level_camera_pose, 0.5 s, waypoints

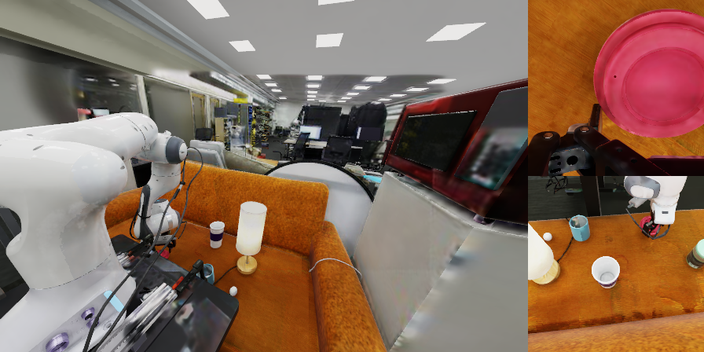R -529 782 649, -7 100 -6, -96 -8 -28, 86. Camera 817, 3 35 94, 100 -10 0
R368695412493600494404492472086

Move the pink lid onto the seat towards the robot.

R367702415493600494405491470048
